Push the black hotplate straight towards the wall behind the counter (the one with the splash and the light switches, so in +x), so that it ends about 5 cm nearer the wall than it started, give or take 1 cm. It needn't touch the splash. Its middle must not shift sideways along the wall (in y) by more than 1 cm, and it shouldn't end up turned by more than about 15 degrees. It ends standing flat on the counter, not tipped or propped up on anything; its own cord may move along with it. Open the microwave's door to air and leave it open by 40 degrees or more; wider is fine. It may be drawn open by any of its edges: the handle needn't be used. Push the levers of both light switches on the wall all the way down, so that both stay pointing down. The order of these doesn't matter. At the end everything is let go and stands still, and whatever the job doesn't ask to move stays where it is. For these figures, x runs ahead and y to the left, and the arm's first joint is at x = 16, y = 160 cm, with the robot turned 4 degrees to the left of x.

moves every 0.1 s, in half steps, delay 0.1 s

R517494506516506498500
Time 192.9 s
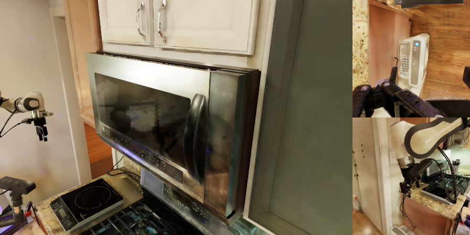C520 R266686624513596475428526564088e224582532

R533490513530512497500
R548484518544518494500
R553476513552524493500
R553470507554526493500
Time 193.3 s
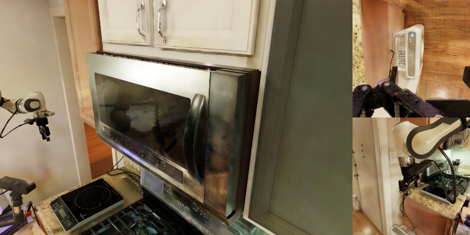C520 R270686628513598486430518569088e224582530

R553468505555526491500
R553468505555526491500
R553470505555526491500
R555470505556526493500
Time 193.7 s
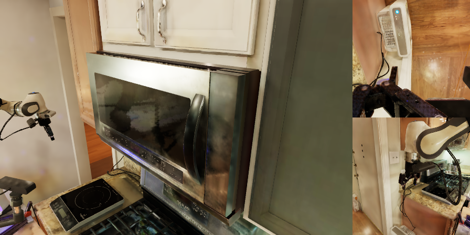C520 R279683632515598511439501579088e220583523

R555470505556526493500
R559468504554526493500
R559468504554526493500
R561466506552526493500
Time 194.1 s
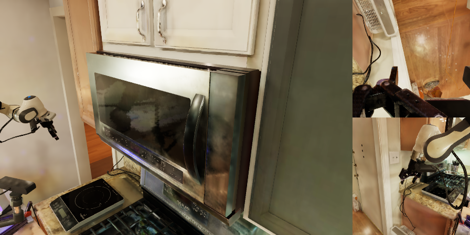C520 R287680635521592534449481584088e218584518

R561466506552526493500
R563466510552526495500
R565466512550526497500
R574470515548528499500
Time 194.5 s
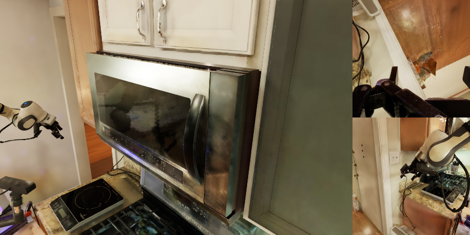C520 R298676637530580553460460583088e221584516

R582474520546528502500
R591478523545530504500
R597480525543530506500
R574484521531524505500
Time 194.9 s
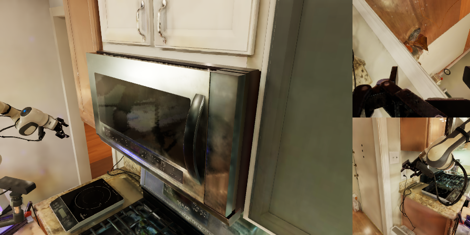C520 R309671638538565566472441575088e233583515

R577478523529524505500
R583468526529526507500
R577468525527524505500
R585468524527526507500
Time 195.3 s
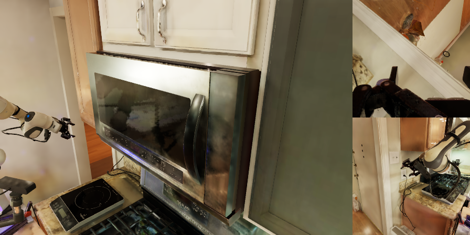C520 R320670639544557570483429569088e247584517

R591468523527526507500
R589468524525526508500
R595468523525526510500
R597464523523528510500
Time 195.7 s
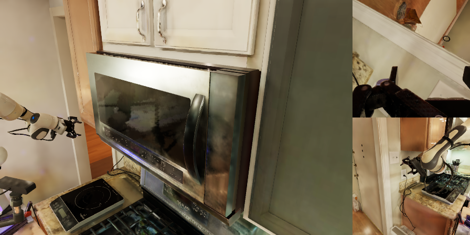C520 R332667641549551571496421561088e255585520

R597464523523528510500
R599462523523528510500
R601460523525528510500
R598460521523526510500
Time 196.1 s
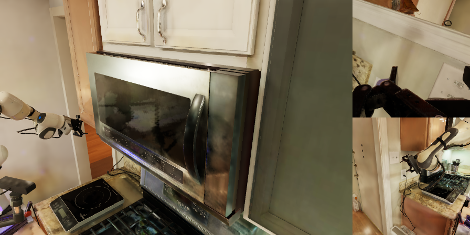C520 R345664643555548569510415551088e260586525

R599458523523526510500
R599456525523526510500
R599458527523526510500
R598460535521524510500
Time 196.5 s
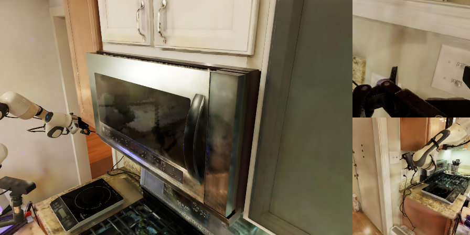C520 R359661645560544566521411541088e266588531

R593464543519520508500
R583470546517514508500
R562480540513508507500
R554492539509504505500
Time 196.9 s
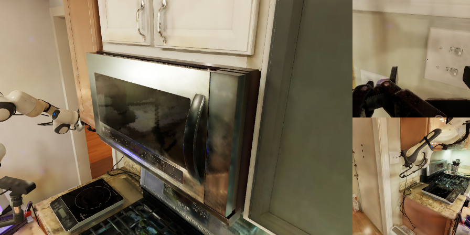C520 R371657649566542563527409532088e269590538

R548500538506500503500
R546504538
R542504538
R537504535
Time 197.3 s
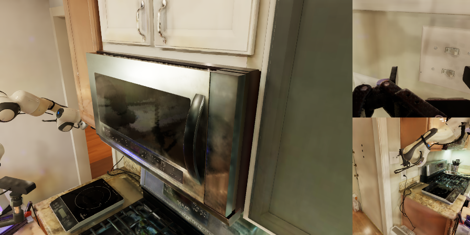C520 R376656652566541563528409530088e272592542

R533504531
R531502529
R529502529
R529502527
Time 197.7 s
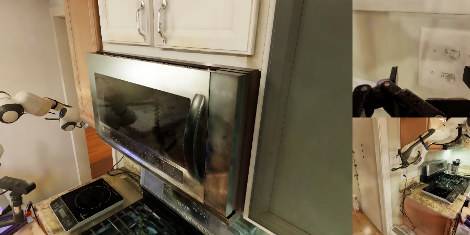C520 R379656655566541563528409530088e275594543

R527500526
R522502520e517514514
R520502516
R515502515
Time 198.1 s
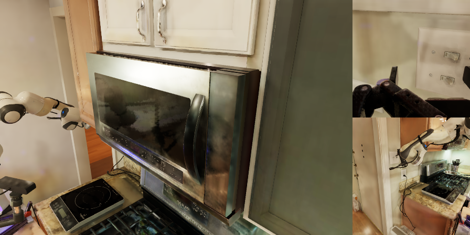C520 R381657657566541563529409530088e276595545

R511498515
R511494515
R511496513
R509498509
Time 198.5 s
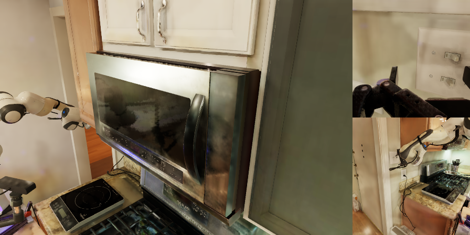C520 R381656657566541563529409529088e276595546

R507502505
R502504504
hold
hold
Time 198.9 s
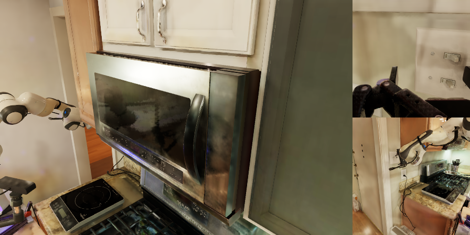C520 R383657658565541564529409528088e278596546

R498496498
R498496498
R498496496
R498496496
R498498496
R503498506502502498500
R505496514504502496500
R510496519505502493500
R512500523507502493500
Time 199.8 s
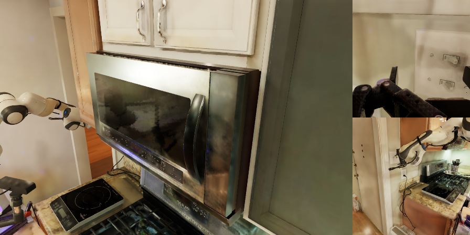C520 R382656659565540564529408528088e278597546

R514504523507502493500
R518506520507502493500
R520506520507500493500
R520504520507500493500
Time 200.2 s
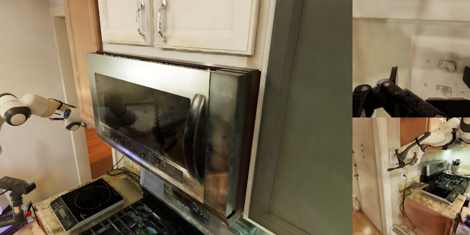C520 R383656662567537565526407525088e281599548

R517504514505500493500
R513502511506502495500
R509500507
R505500506
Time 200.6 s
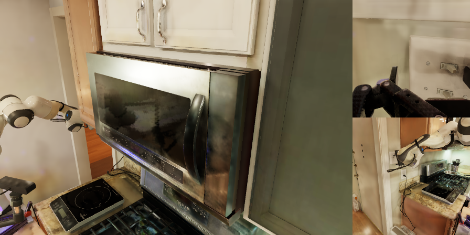C520 R385657664567534566525406523088e284601548

R505498506
R504500504
R504500504
R502502504
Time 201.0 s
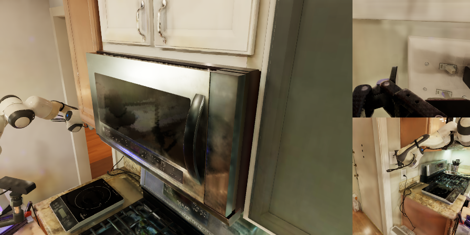C520 R385656664568533566524406522088e284602549

hold
hold
hold
hold
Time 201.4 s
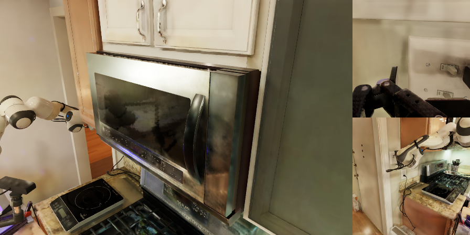C520 R385657665568532566524405522088e285603549

R498510498498500502500
R498522498496500504500
R498532496494500505500
R498538496495500507500
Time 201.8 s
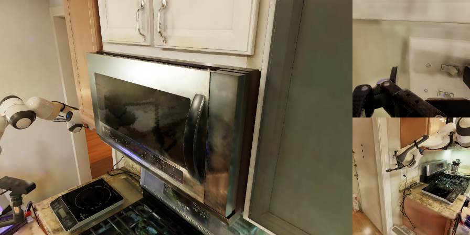C520 R385657665568533566523405522088e286603549

R497536494493500507500
R499528494495500507500
R499526494495502507500
R497532494495502507500
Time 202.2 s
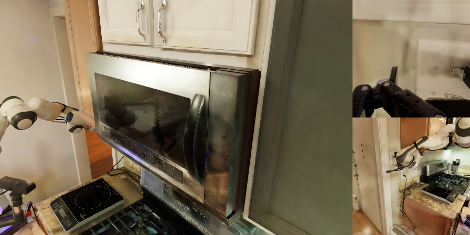C520 R385660665567534566524406524089e286604549

R497538494493502509500
R497542492493500509500
R497542492493500509500
R495540492493500509500e491494509
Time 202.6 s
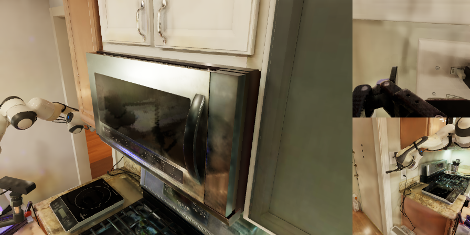C520 R385660665568534566524406524089e286604550

R495540492493500511500e491494509
R495540492493500511500
R495538490495500511500
R495538490495500511500
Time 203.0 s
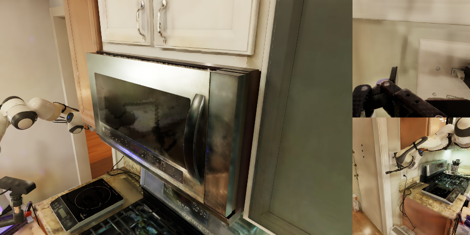C520 R386661665568534565523406524089e286604551

R495538488495500511500
R495538488495500511500
R493542487495500511500
R491544485495500511500
R488546483495500511500
R486550481495500511500
R486550481495500511500
R486550481495500511500
R486550481495500511500
R486550481495500511500
R486550481495500511500
R486550481495500511500
R486550481495500511500
R486550481495500511500
R484552479495500511500
R482556478495500511500
R479558474495500511500
R477560472495500511500
R477558474495500513500
R482552476495500513500
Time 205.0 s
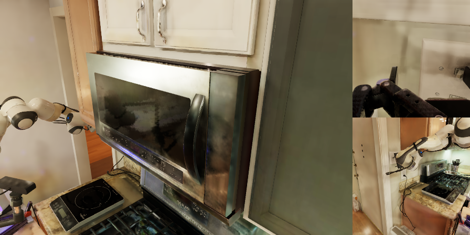C520 R385662665568534565523406525089e286604551

R484548477495500513500
R484548477495500513500
R484548477495500513500
R484548477495500513500
R484548477495500513500
R484548477495500513500
R490522481497500510500
R494494484497500510500
R506472479499500508500
R518450476499500508500
R536452456499500508500
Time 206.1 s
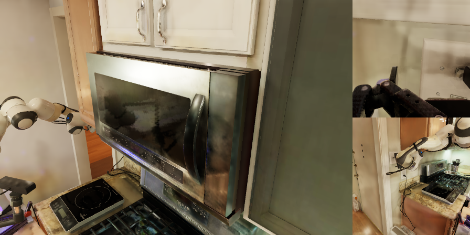C520 R386661665568534565523406525089e286604550

R545464441499500508500
R537478444499500508500
R526500455499500508500
R511522471499500508500
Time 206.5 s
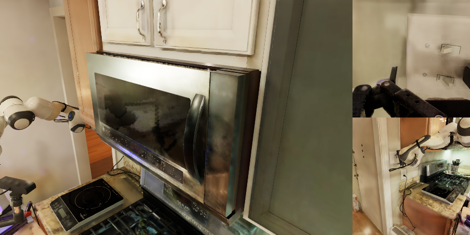C520 R392656659568534565523406525089e286603546

R497534486499498508500
R489544495499498508500
R489538495499498508500
R489536493499498506500
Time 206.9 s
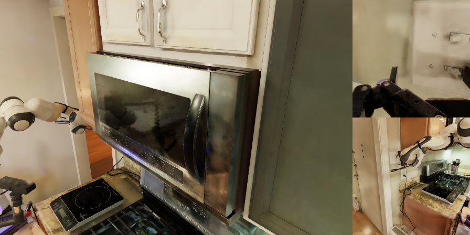C520 R394659657568535565524406525089e287604545

R491534493499498506500
R491534493499500506500
R491534493499500508500
R489540493499500508500
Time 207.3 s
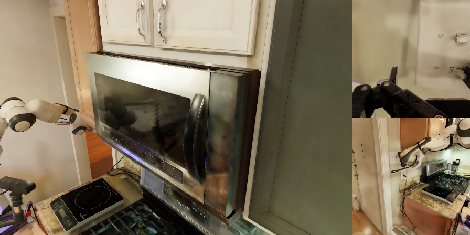C520 R394660657568535565524406525089e288604545

R489546493499500508500
R489552491499500508500
R489556491499500510500
R489556491497498510500
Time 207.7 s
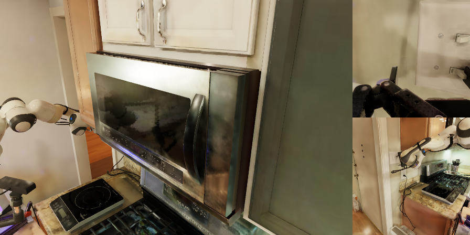C520 R394660657568534565523406525089e289605545

R489556491497498512500
R489554491497498512500
R489554491497498512500
R489554491497498512500
R489554491497498512500
R489554491497498512500
R487554491497498512500
R487558489497498512500
R485562487495498513500
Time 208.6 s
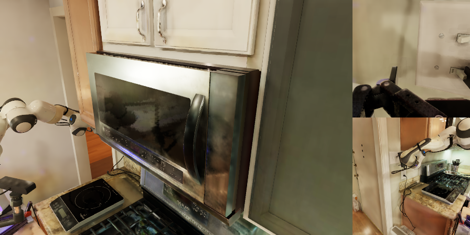C520 R394660657569533565522405524089e289606545

R481566486495498515500
R478570482495498515500
R478570482495498515500
R478568482495498515500
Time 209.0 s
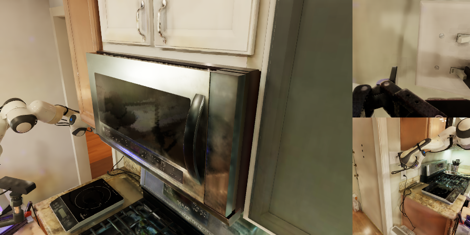C520 R394660657569532565521405524089e290606545

R478568482495498515500
R478568482495498515500
R478568482495498515500
R478568482495498515500
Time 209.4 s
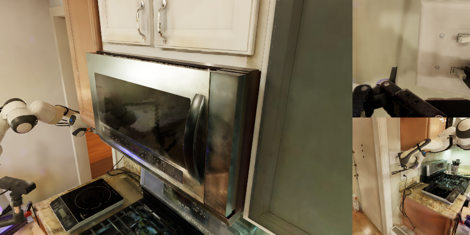C520 R394660657569532565521405524089e290606545

R478568482495498515500
R478566482494498517500
R478570480494498517500
R476572478494498517500
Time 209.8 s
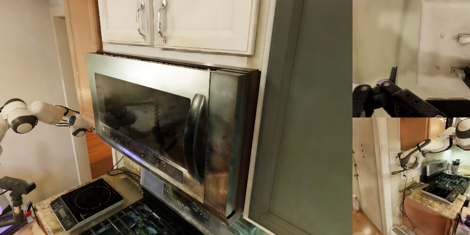C520 R394661657570531565521405523089e290606545

R474574476494498517500
R471578475494498517500
R471576475494498517500
R474570476495498515500
R476564480495496515500
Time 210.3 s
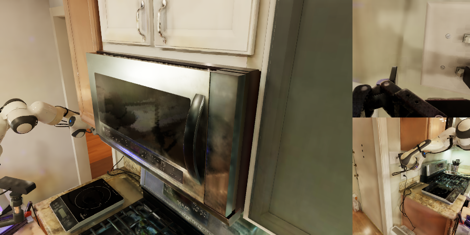C520 R393662657570532564521405524089e291606545

R478564480495496515500
R478564480495498515500
R478564480493498515500
R478564480493498515500
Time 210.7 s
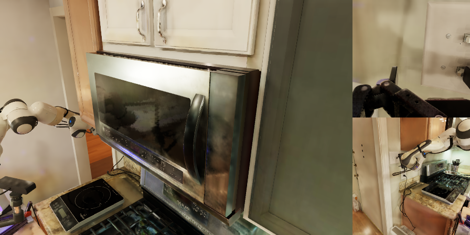C520 R393662656569531565521405523089e291606544

R478564480493498515500
R451556471492498517500
R422550463490498521500
R405546457488498521500
R388550444482498524500
R385546431480498522500
R390542422480498522500
